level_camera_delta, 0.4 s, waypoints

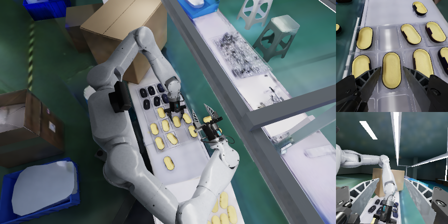R 147 726 442, -44 -28 86, 90 -7 44, 60. L 57 1069 561, 13 85 -51, -97 -1 -26, 53. Camera 1087, 0 86 50, 100 0 0

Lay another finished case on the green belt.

R500500500500500500501 L502501500500500499480
